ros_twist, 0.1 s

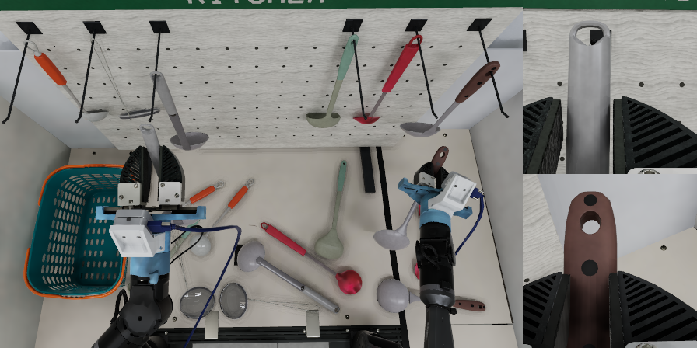R 411 -430 249, 85 -35 -40, -42 -90 -11, 18. L 356 165 519, 98 -2 22, -2 -100 1, 24. Camera 148 4 1021, 32 -2 -95, -2 -100 1

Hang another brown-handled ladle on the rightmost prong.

right_twist: {linear: {x: -0.041, y: 0.019, z: 0.183}, angular: {x: -0.23, y: -0.60, z: 0.21}}
right_gripper: {position: 0.000}
left_twist: {linear: {x: 0.000, y: 0.000, z: 0.000}, angular: {x: 0.00, y: 0.00, z: 0.00}}
left_gripper: {position: 0.000}
